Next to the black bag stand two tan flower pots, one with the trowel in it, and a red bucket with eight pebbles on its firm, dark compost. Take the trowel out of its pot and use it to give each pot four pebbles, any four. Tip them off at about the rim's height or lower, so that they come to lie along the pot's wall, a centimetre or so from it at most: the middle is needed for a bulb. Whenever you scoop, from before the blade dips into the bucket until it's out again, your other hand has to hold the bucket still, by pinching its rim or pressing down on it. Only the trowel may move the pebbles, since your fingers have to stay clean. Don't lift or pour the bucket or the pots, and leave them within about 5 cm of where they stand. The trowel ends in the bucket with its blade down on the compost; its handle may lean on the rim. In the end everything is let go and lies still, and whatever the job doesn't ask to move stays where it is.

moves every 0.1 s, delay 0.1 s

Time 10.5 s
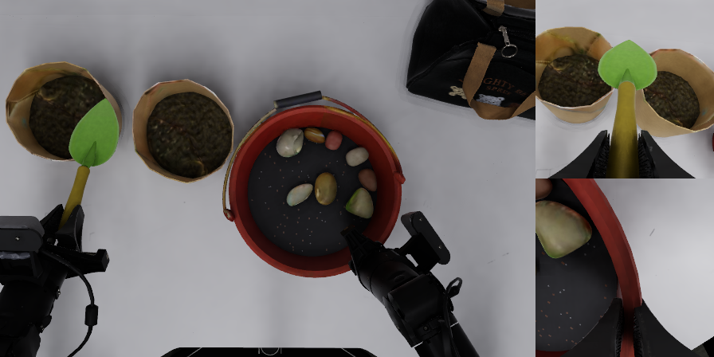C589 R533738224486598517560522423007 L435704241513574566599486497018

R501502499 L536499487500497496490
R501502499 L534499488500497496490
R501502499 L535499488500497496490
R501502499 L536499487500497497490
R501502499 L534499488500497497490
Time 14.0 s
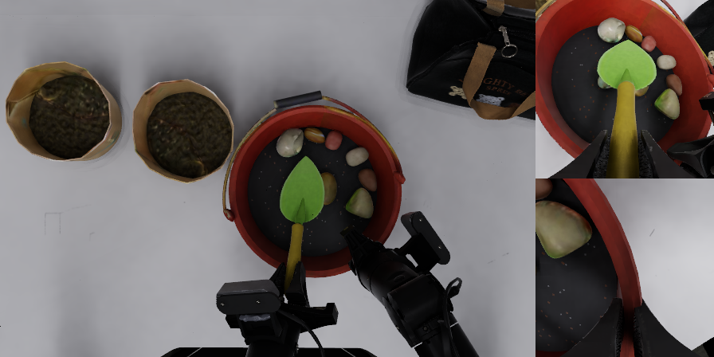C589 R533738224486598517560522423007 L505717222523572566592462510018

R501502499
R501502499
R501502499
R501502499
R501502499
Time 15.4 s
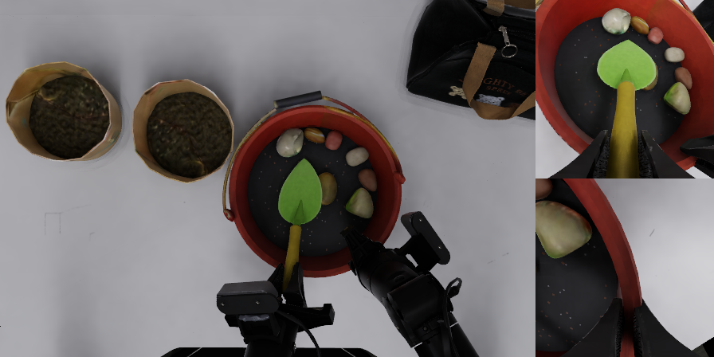C589 R533738224486598517560522423007 L505722221523571566592462508018

R501502499 L496507509
R501502499 L492503515
R501502499 L490502518
R501502499 L489502519
R501502499 L490502518
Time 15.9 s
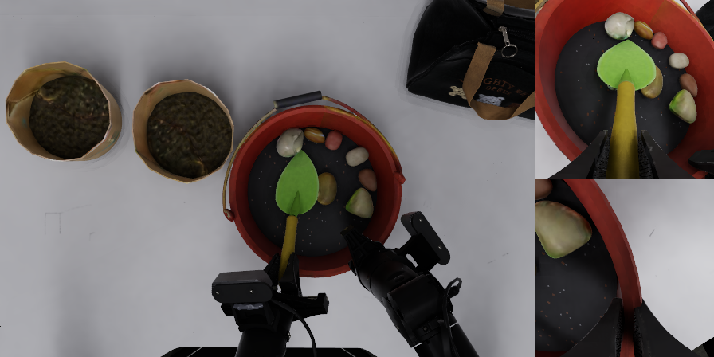C589 R533738224486598517560522423007 L503724225524570567592461508018

R501502499 L491501517
R501502499 L491501518
R501502499 L490501519
R501502499 L491501516
R501502499 L493501511
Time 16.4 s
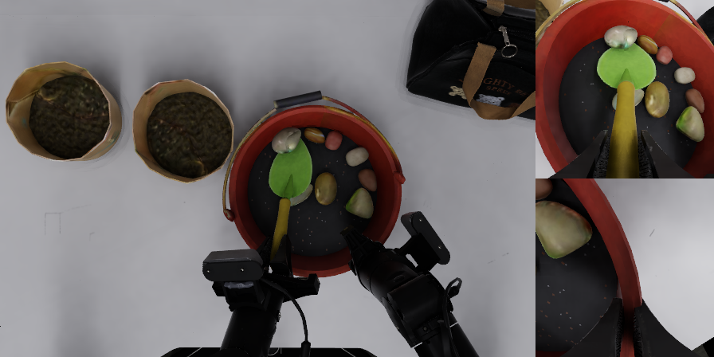C589 R533738224486598517560522423007 L501724231525570566592461506018

R501502499 L495502506500500502490
R501502499 L495502503501501505490
R501502499 L495502502503502507490
R501502499 L495503502504502509490
R501502499 L494503501505503510490
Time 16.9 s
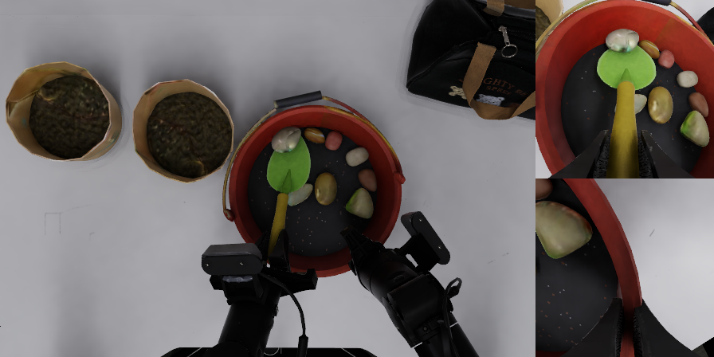C589 R533738224486598517560522423007 L500725232524570567593464504018

R501502499 L494501499506503511490
R501502499 L494500498506504512490
R501502499 L495499498507504512490
R501502499 L495496498510504513490
R501502499 L495493498513504513490
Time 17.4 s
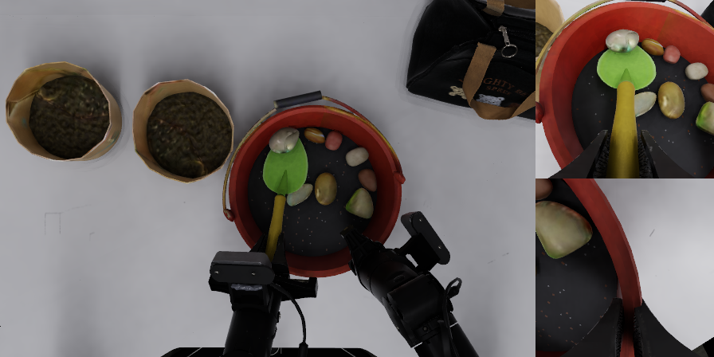C589 R533738224486598517560522423007 L499726231519568571597478495018

R501502499 L494488498514503512490
R501502499 L493484498515502512490
R501502499 L494474498512501507490
R501502499 L494465497509499503490
R501502499 L494470499506498500490
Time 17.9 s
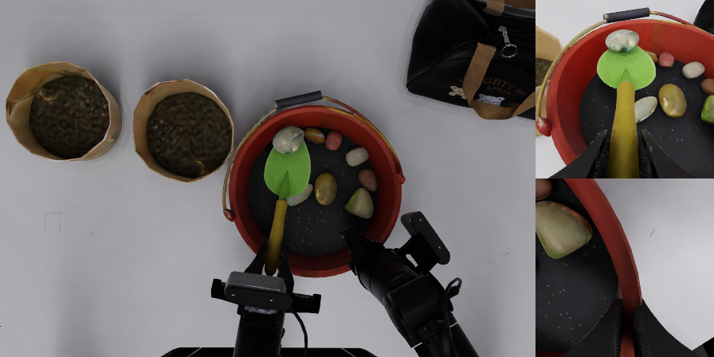C589 R533738224486598517560522423007 L499723229515558580599495485018

R501502499 L494478501504498500490
R501502499 L495486502503498499490
R501502499 L496488502
R501502499 L496488502
R501502499 L495489503
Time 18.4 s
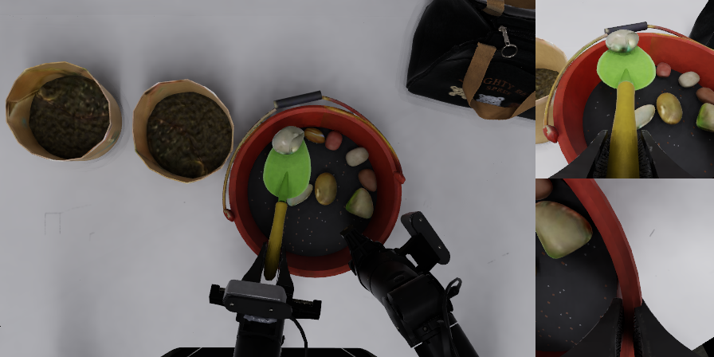C589 R533738224486598517560522423007 L499719228515556581599496485018

R501502499 L496490503
R501502499 L498493502
R501502499 L499496501
R501502499
R501502499
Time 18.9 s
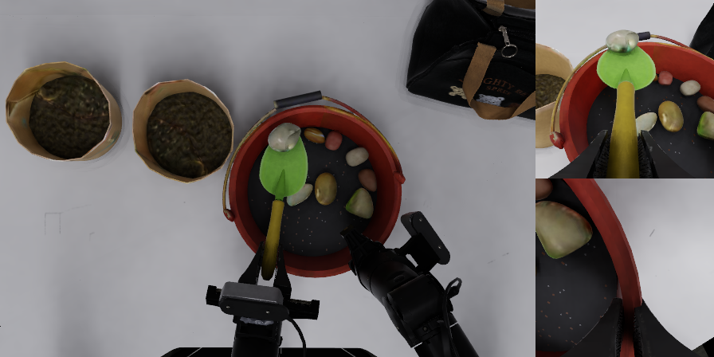C589 R533738224486598517560522423007 L498716229514554583599495486018

R501502499
R501502499
R501502499 L486499504499501500490
R501502499 L471498508499503499490
R501502499 L461499510499504499490
R501502499 L472503507498503499490
R501502499 L474504506498504499490
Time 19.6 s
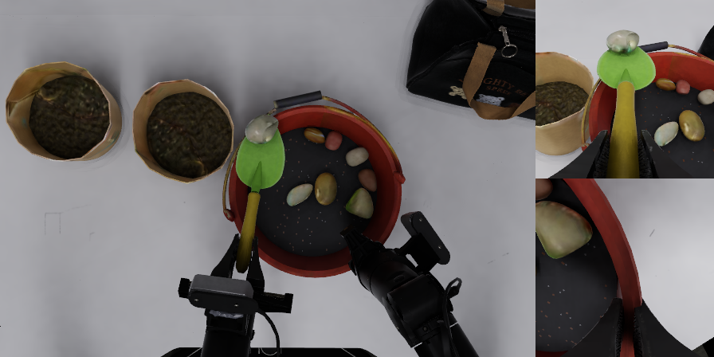C589 R533738224486598517560522423007 L488714232515553583599494486018

R501502499 L472505506497505498490
R501502499 L465505508497506498490
R501502499 L475505505498504498490
R501502499 L476504505498505498490
R501502499 L473504506498505497490
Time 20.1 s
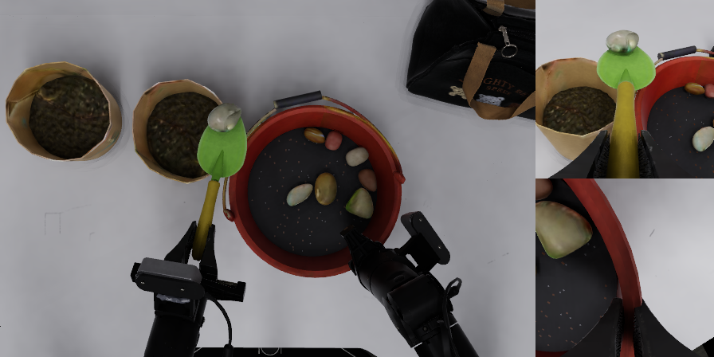C589 R533738224486598517560522423007 L475713236519554582598493482018

R501502499 L466504508498506497490
R501502499 L478504505498505498490
R501502499 L479504505499506497490
R501502499 L478506506499506496490
R501502499 L482503506500505496490
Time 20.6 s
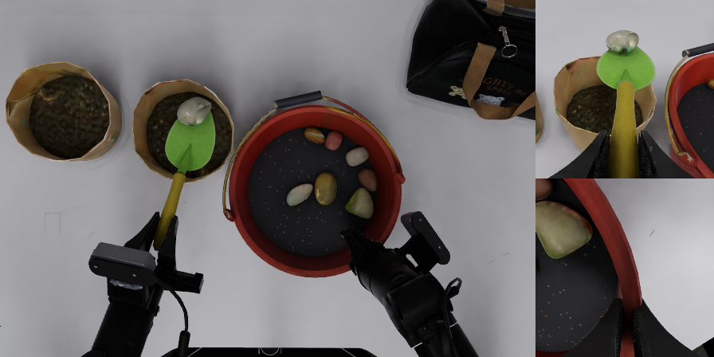C589 R533738224486598517560522423007 L462714239524556579597491477018

R501502499 L483502506500504496490
R501502499 L486499507502503496490
R501502499 L491497506503502496490
R501502499 L489505508503501496490
R501502499 L490507508502499497490
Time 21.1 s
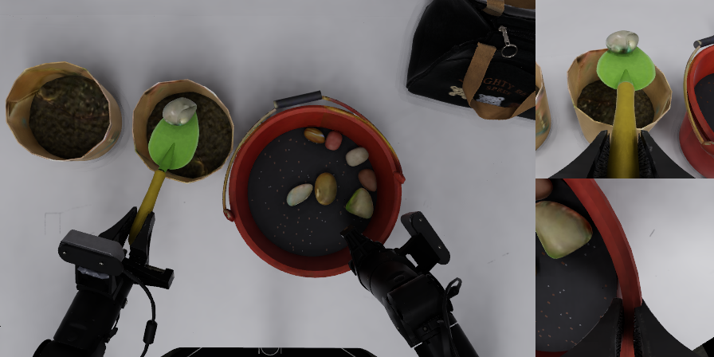C589 R533738224486598517560522423007 L455716240530558576595488472018

R501502499 L485515511502499498490
R501502499 L485514511501498497490
R501502499 L486516511
R501502499 L490519512495496498490
R501502499 L494525514489495498490
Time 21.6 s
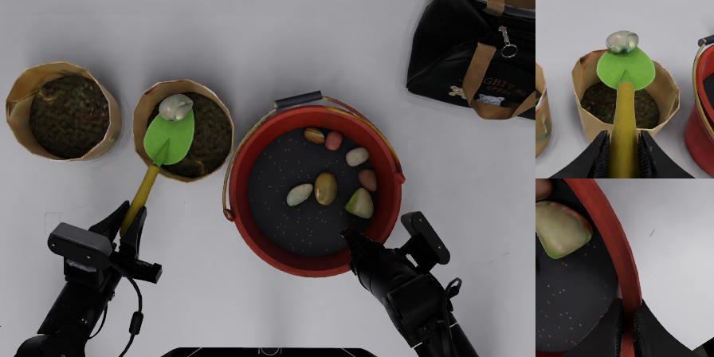C589 R533738224486598517560522423007 L451720243533556576594487469018

R501502499 L497522516483494497490
R501502499 L499516517480494497490
R501502499 L501511518479493496490
R501502499 L501511517478491495490
R501502499 L502513517478490494490
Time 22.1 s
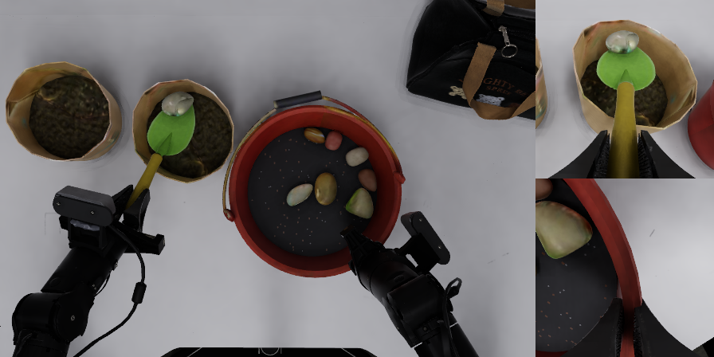C589 R533738224486598517560522423007 L452726248531572562595479477018

R501502499 L503514517478490494490
R501502499 L502511512486492496490
R501502499 L501508507493495497490
R501502499 L502502500495496498490
R501502499 L505497495494496498490
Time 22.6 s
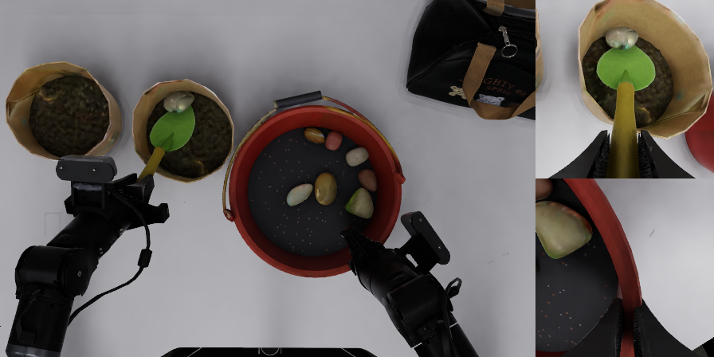C589 R533738224486598517560522423007 L452729252529584547596472491018

R501502499 L506494491493495498490
R501502499 L509493489493496498490
R501502499 L510491487493496497490
R501502499 L509488485494497497490
R501502499 L506485485499498497490
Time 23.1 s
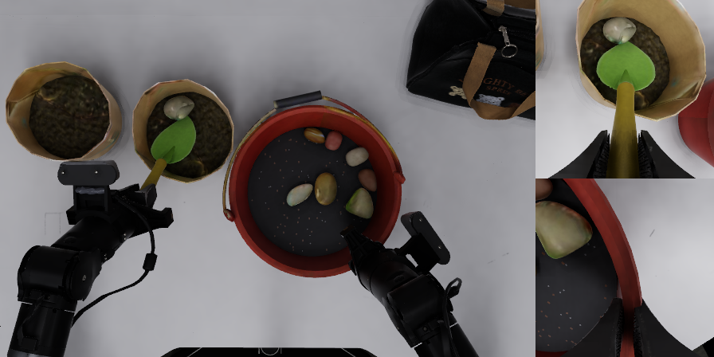C589 R533738224486598517560522423007 L454726248527588540596471498018

R501502499 L504483485503499496490
R501502499 L503489490503499497490
R501502499 L503497495501499497490
L504503499
L504505500
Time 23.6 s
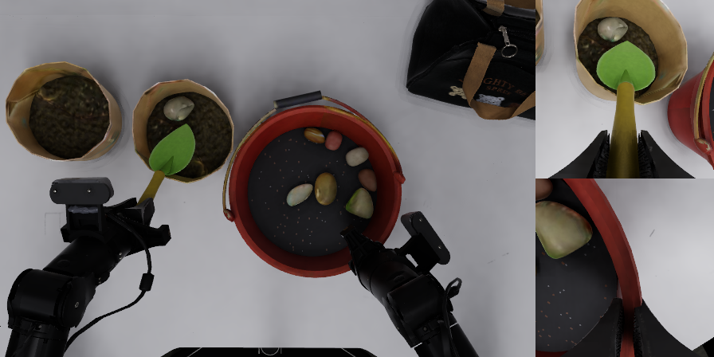C589 R533738224486598517560522423007 L454719243528586542595470498018

R501502499 L504505500
R501502499 L504504500
L504503501
R501502499 L503501501
R501502499 L502501501
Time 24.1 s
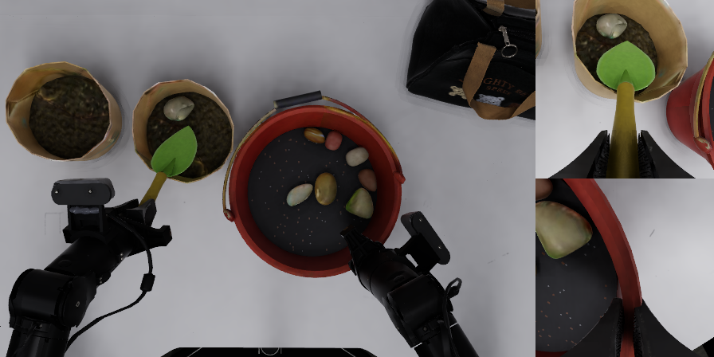C589 R533738224486598517560522423007 L455720243529586542595469498018

R501502499 L501501501
R501502499
hold
R501502499
R501502499 L492507507497501496490
R501502499 L483513514495503492490
R501502499 L481512518497503493490
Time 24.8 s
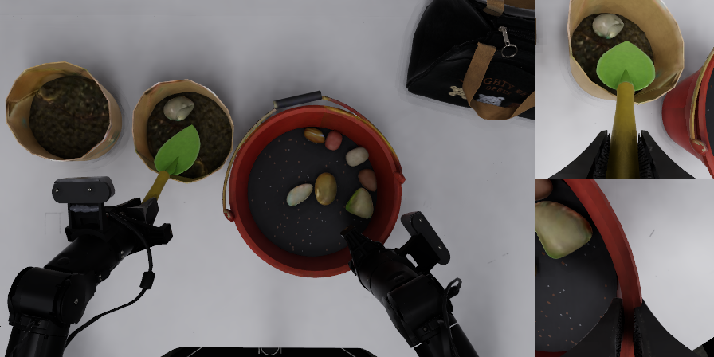C589 R533738224486598517560522423007 L454721244532585541594465499018

R501502499 L485508517500503496490
R501502499 L490504515503503498490
R501502499 L491502516503502498490
R501502499 L493501512503501499490
R501502499 L494500508
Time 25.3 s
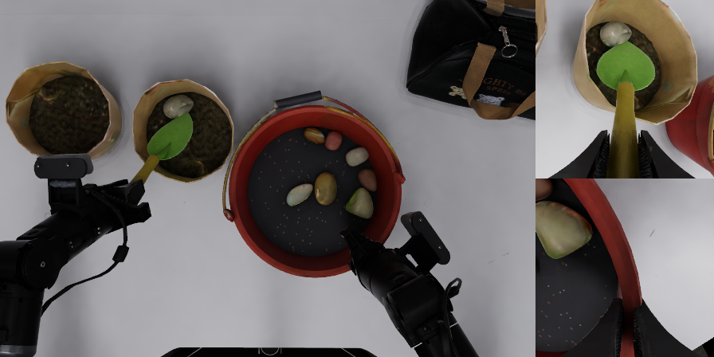C589 R533738224486598517560522423007 L450725250539583539591459497018

R501502499 L499496496
L503494485
L501483481504503502490
R501502499 L498473481508506503490
R501502499 L494468483512509506490
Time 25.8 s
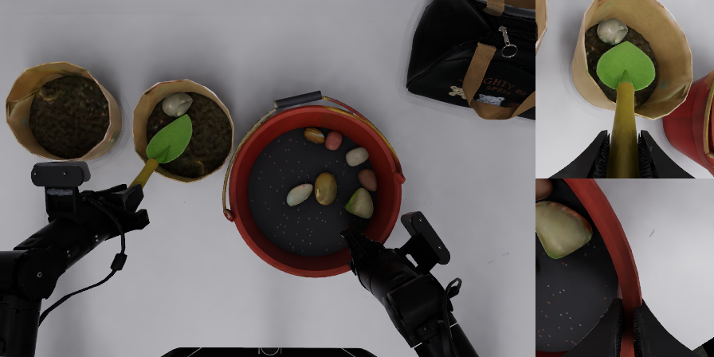C589 R533738224486598517560522423007 L450722248539582542591459495018

R501502499 L492470482514512508490
L493472482515513509490
R501502499 L493473482516513510490
L507474482515512507490
L520475483513511505490
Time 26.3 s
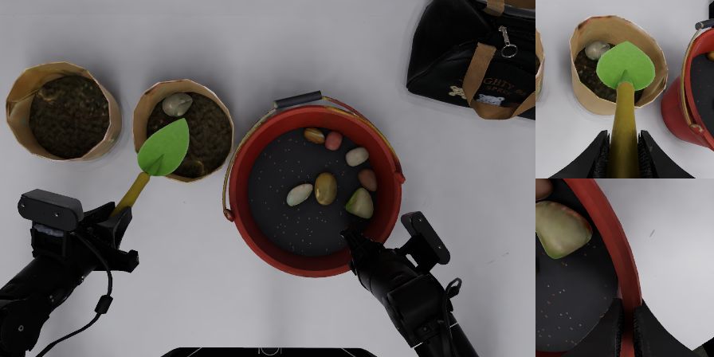C589 R533738224486598517560522423007 L448710241539576552592471473018

L532482487508507501490
L539490489503504498490
R501502499 L531496493
L531498493498500497490
L534498494497500497490
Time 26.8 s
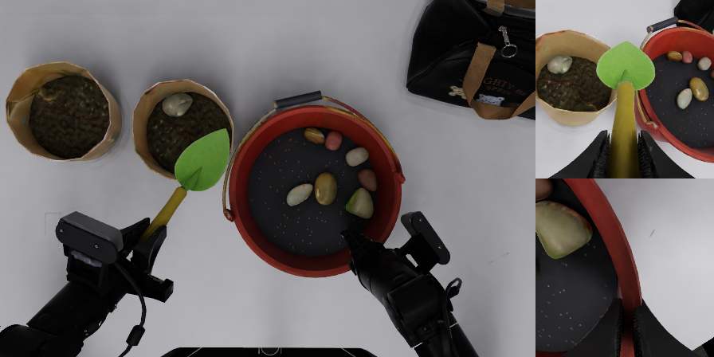C589 R533738224486598517560522423007 L462704236544571554589473463018

R501502499 L531498496498500497490
R501502499 L533497497498499497490
R501502499 L536497498498499497490
R501502499 L532497499498499497490
R501502499 L533499499498500497490
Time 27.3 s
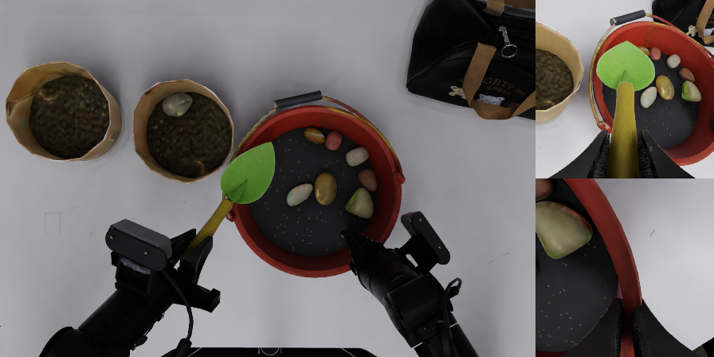C589 R533738224486598517560522423007 L477704233549572550587466464018

R501502499 L536500498498500496490
L531500499499500497490
R501502499 L527509500499499497490
L524519501
R501502499 L516530503
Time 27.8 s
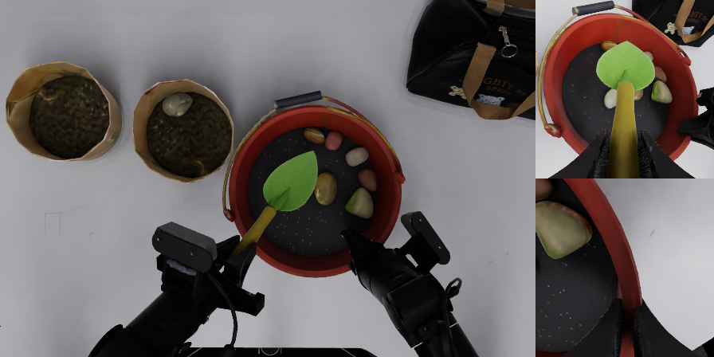C589 R533738224486598517560522423007 L491706231553571547585460466018

L507538504
L501538506
R501502499 L501534506
R501502499 L500524507
R501502499 L499517508
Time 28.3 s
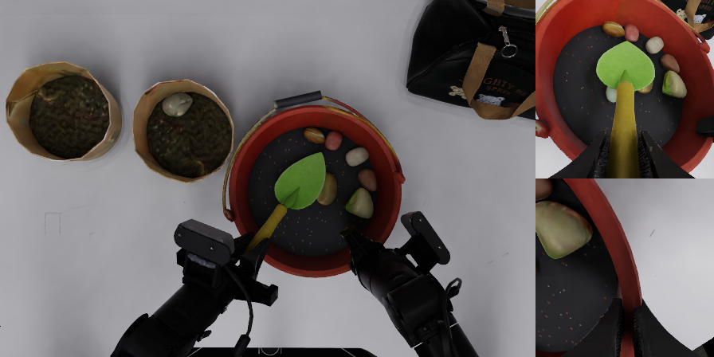C589 R533738224486598517560522423007 L494720231552571547585460467018

L499509512
L498504515
R501502499 L498502517
R501502499 L498500517
L498500517
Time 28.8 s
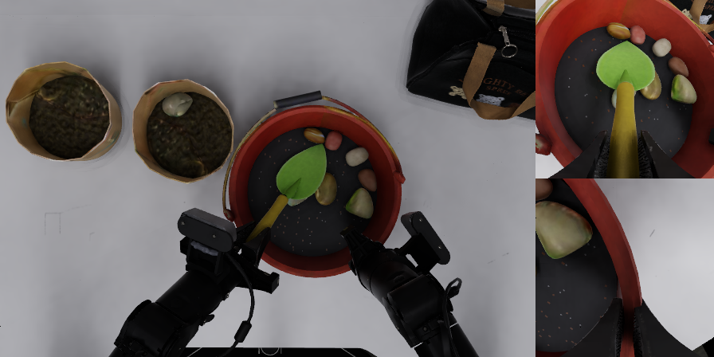C589 R533738224486598517560522423007 L494724235553570548585460466018

R501502499 L498500517
L499500516
L499500516
R501502499 L498500512
R501502499 L498500509
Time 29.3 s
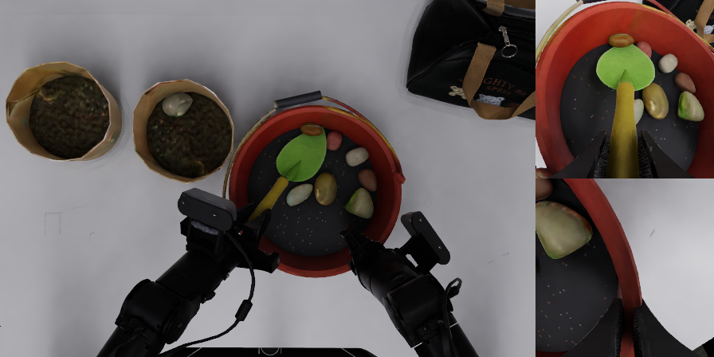C589 R533738224486598517560522423007 L495724241553570548585459466018

R501502499 L497501506502502502490
R501502499 L496502505505503503490
R501502499 L496502504507504505490
R501502499 L496502504508504505490
R501502499 L495501503510504506490
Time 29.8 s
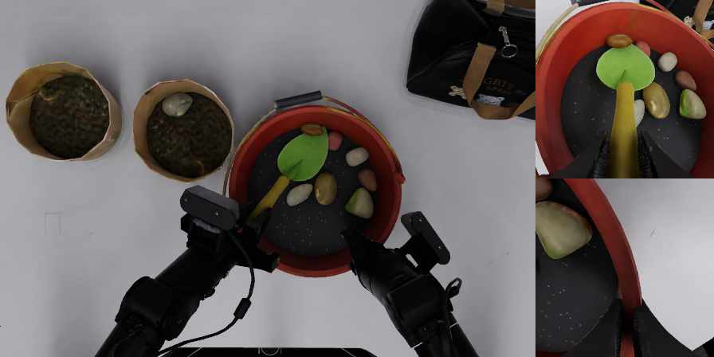C589 R533738224486598517560522423007 L495724241553570548584462462018

R501502499 L494500503512504507490
L494499502513505508490
R501502499 L494498502513505508490
L493494501517505507490
R501502499 L492490501520505506490
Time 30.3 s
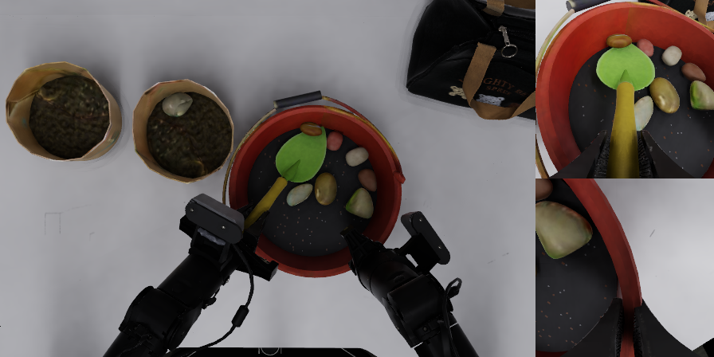C589 R533738224486598517560522423007 L494726241550568553584475452018

R501502499 L493483501521505505490
R501502499 L495477500521505504490
L497469498516503501490
R501502499 L498464496511502499490
L499472497506501498490
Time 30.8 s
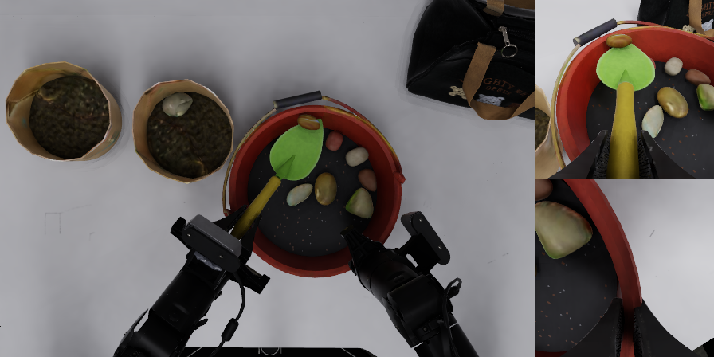C589 R533738224486598517560522423007 L491720240550558565582492443018

R501502499 L499482498504501499490
R501502499 L499490500
R501502499 L499492500
R501502499 L499493500
L499493500
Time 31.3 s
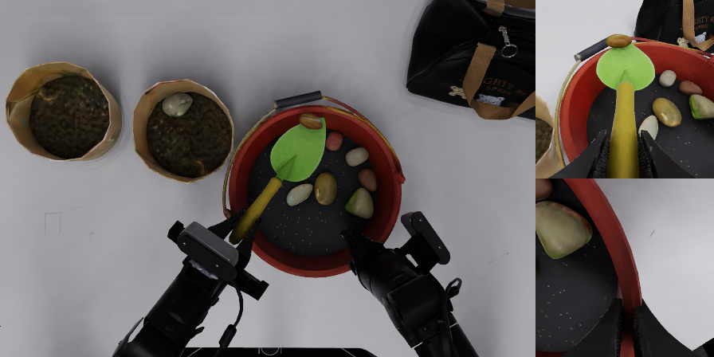C589 R533738224486598517560522423007 L491716239551555566582493443018

R501502499 L500494500
R501502499 L500495501
R501502499 L500497501
R501502499
R501502499
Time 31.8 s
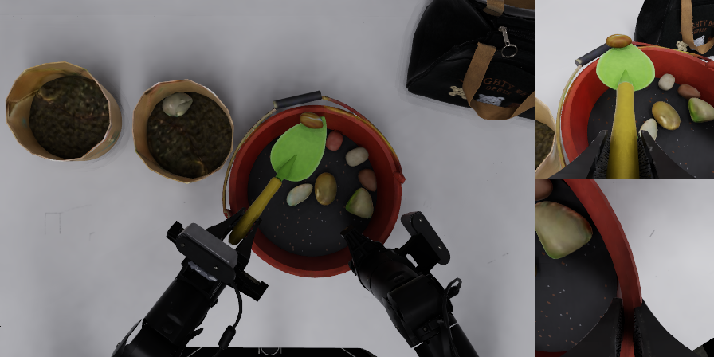C589 R533738224486598517560522423007 L491715239551554567582493442018

R501502499
hold
R501502499 L485500500500497500490
R501502499 L470499501499494500490
R501502499 L468501501499493500490
R501502499 L463504501498492499490
R501502499 L460506500497492499490
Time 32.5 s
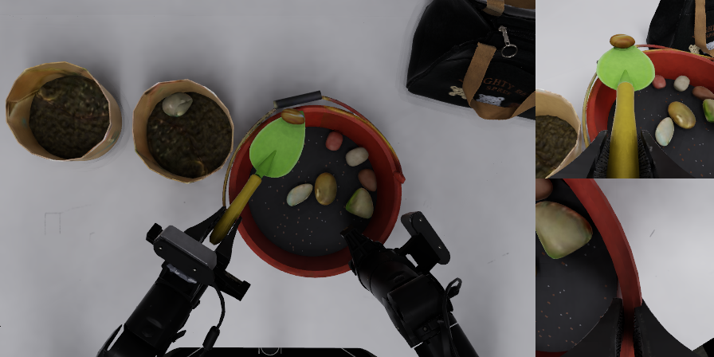C589 R533738224486598517560522423007 L483713240548553570584494447018

R501502499 L466506499498494499490
L464505501498493499490
R501502499 L461505501498492499490
R501502499 L467504500498493499490
R501502499 L465505500498493499490
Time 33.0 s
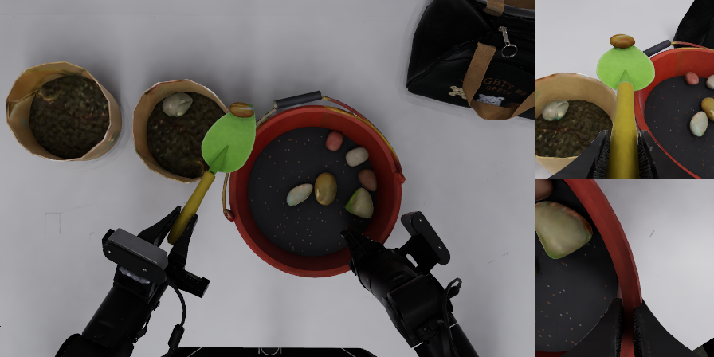C589 R533738224486598517560522423007 L468712241542553574589492455018

R501502499 L462505501497492499490
R501502499 L468506500498494499490
R501502499 L466506501498493498490
R501502499 L463506501498492498490
R501502499 L469506500497493499490
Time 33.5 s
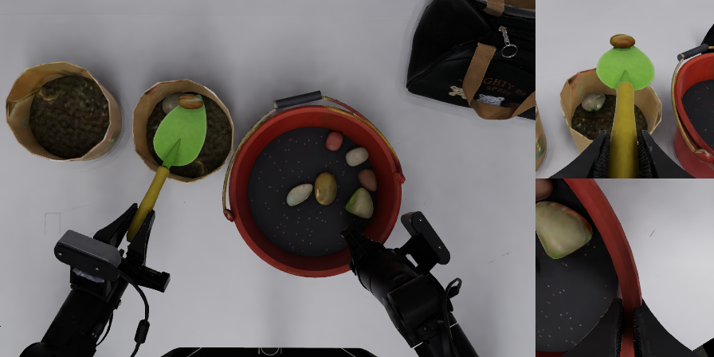C589 R533738224486598517560522423007 L454712242535552578593491464018

R501502499 L467507501497493498490
R501502499 L463507501497493498490
R501502499 L470507501498494498490
R501502499 L469507501498494498490
R501502499 L465508502498493498490
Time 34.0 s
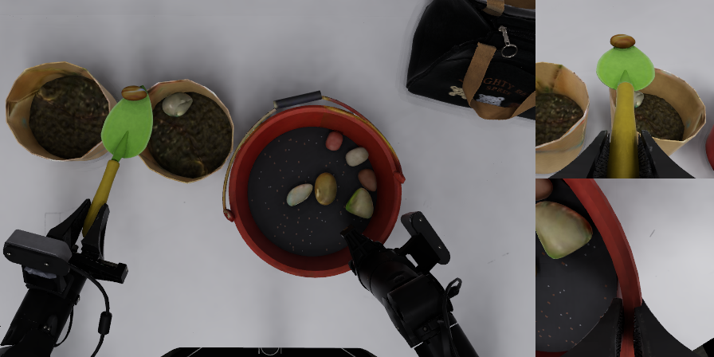C589 R533738224486598517560522423007 L439712243527553581596490474018

R501502499 L471508501498494498490
R501502499 L469509502497493497490
R501502499 L465511503497493497490
R501502499 L471511503497494497490
R501502499 L469510505497494497490
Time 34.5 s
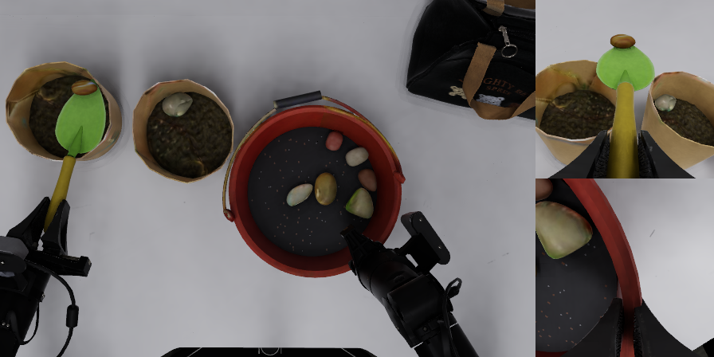C589 R533738224486598517560522423007 L425712244519552583598489485018

R501502499 L466509506498493496490
R501502499 L472508505498495497490
L474517506498495497490
L474527508497495497490
R501502499 L482525506497496497490
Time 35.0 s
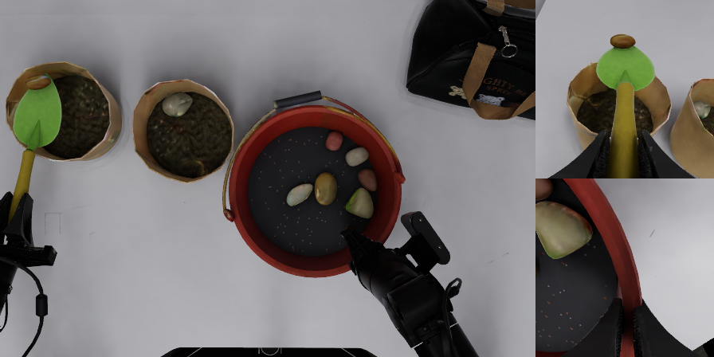C589 R533738224486598517560522423007 L413714246512552584599488493018

R501502499 L489529506493497496490
L495533507490498495490
R501502499 L497529512484497492490
R501502499 L498521515480496491490
R501502499 L500516516478495489490
